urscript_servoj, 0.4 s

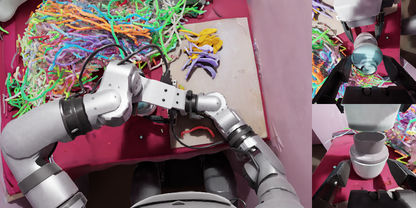R joints -29 -14 32 29 15 -13 47, 261 58 44, 19 96 -22, 98 -20 -1, 78. L joints -100 49 -86 -18 -16 58 -73, 263 74 130, -1 0 -100, -94 33 1, 68. Camera 156 -17 718, 14 8 -99, -10 -99 -10
servoj([-0.4987, -0.2376, 0.5654, 0.5070, 0.2554, -0.2296, 0.8285]) # right
rq_move(5) # right
servoj([-1.7423, 0.8624, -1.5031, -0.3168, -0.2736, 1.0114, -1.2792]) # left
rq_move(39) # left

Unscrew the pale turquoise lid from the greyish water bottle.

rq_move(0) # right
servoj([-1.7388, 0.8900, -1.5052, -0.3298, -0.2684, 0.9953, -1.2797]) # left
rq_move(80) # left
